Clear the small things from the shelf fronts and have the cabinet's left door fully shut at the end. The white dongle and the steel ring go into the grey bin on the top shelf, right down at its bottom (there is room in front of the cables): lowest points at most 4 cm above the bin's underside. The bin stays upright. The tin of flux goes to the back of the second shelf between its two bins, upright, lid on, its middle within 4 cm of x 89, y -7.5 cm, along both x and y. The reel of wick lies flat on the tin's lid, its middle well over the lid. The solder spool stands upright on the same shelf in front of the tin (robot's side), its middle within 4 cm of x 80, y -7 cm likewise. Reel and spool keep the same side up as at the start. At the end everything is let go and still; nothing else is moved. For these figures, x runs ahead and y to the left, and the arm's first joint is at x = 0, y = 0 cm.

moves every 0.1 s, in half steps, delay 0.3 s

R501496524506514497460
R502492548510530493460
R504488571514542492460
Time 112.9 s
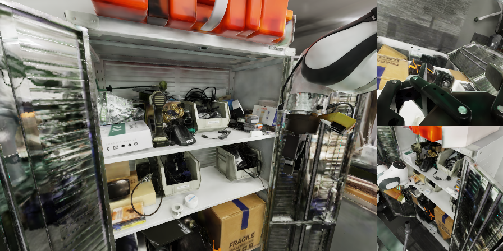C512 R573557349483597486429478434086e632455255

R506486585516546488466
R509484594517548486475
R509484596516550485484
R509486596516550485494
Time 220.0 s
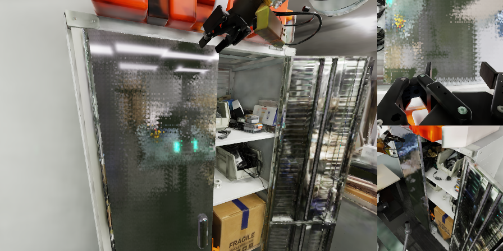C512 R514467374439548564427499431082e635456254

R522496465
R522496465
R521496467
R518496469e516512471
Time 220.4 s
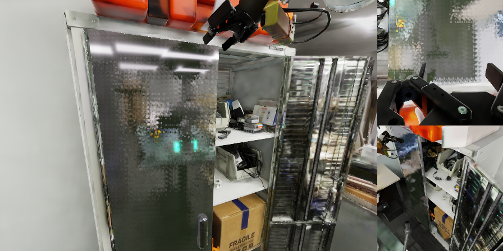C512 R517466371439548564427499431086e637457251

R513498473e512510475
R509500478
R506502480
R505502482
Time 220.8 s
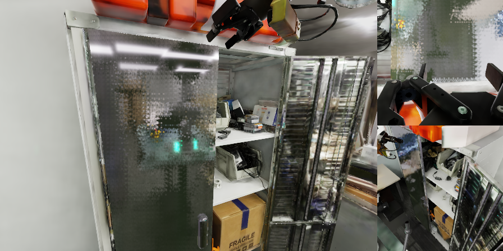C512 R519465370439548564427499431086e639458250

R505500485
R506500489
R507500496
R504500499
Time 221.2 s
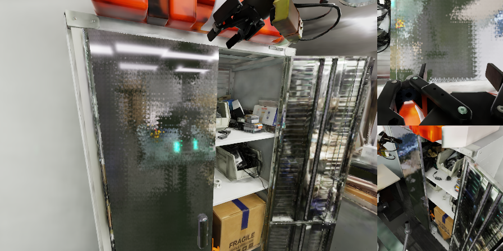C512 R519466368439548563428498431086e640458249

hold
hold
R497500503
R497500503
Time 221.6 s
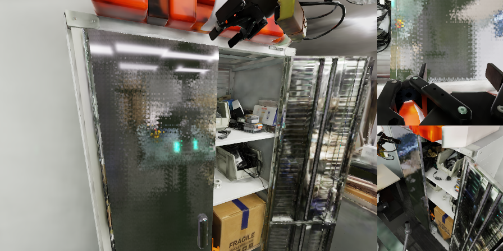C512 R520466367439548563428499431086e640459247

R497500503
R497500503
R497500503
R497500503
R497500503
R497500503
R497500503
R497500503
R497498503
R497498503
R499496501
R499496501
R499496501
R499496501
R499496501
R499496501
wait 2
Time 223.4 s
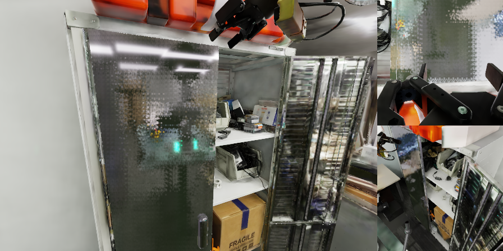C512 R520466367439548563428499431086e640459247

hold
hold
hold
hold
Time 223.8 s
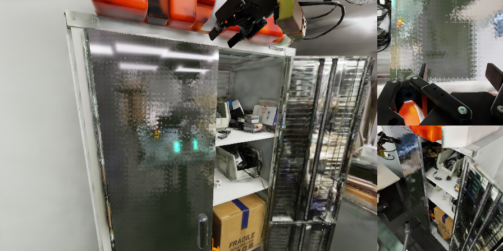C512 R519465367439548563428499431086e640458247

hold
hold
hold
hold
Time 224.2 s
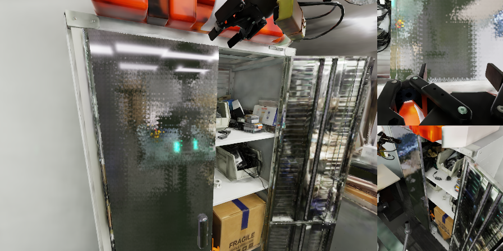C512 R519465367439548563428499431086e640458247

done
